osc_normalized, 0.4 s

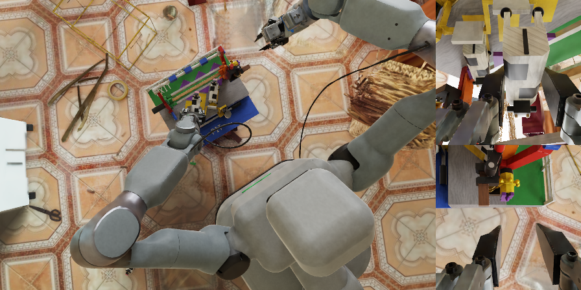R 479 -255 542, 21 45 -87, 98 -5 21, 32. L 437 49 447, 40 -31 -86, 64 77 2, 30. Camera 223 91 1533, 4 -3 -100, -56 -83 0

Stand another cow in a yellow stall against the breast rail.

[0.000, 0.000, 0.000, 0.000, 0.000, 0.000, 0.36, 0.029, -0.078, -0.022, -0.004, -0.002, -0.010, 1.00]
